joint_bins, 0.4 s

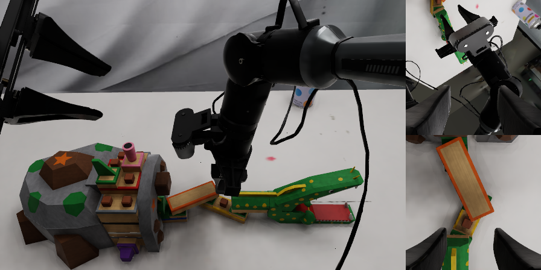R joints 35 115 -91 8 64 -56, 324 -30 95, 0 16 -99, 100 -4 -1, 43. L joints -8 73 -65 -52 67 -63, 259 109 323, 28 -75 -60, 84 -12 54, 44. Camera 27 -15 471, 73 4 -68, 0 -100 -5

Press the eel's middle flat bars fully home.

129 135 127 133 120 127 118 128 128 128 128 128 128 111
